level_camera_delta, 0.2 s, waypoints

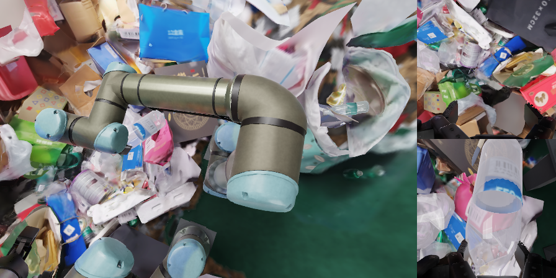R -312 811 167, 17 98 6, 79 -10 -60, 62. L -446 592 -146, -44 89 13, -34 -3 -94, 87. Camera 1308, 0 98 22, 100 0 0

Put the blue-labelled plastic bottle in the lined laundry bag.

R523458563503521502460 L500500500500500500501
